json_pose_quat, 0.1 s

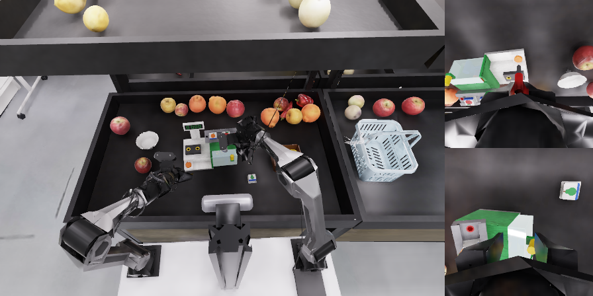R 426 -80 171, 25 4 -97, -97 -6 -25, 43. L 304 180 205, 62 -7 -78, 10 100 -2, 12. Camera -160 -4 1084, 54 0 -84, -3 -100 -2
{"right": {"position": [0.426, -0.080, 0.171], "rotation": [0.100, -0.725, 0.677, -0.077], "gripper": 0.043}, "left": {"position": [0.304, 0.180, 0.205], "rotation": [0.328, 0.043, 0.943, -0.024], "gripper": 0.012}}

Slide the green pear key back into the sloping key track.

{"right": {"position": [0.403, -0.096, 0.137], "rotation": [0.074, -0.729, 0.680, -0.024], "gripper": 0.044}, "left": {"rotation": [0.327, 0.044, 0.944, -0.023], "gripper": 0.000}}
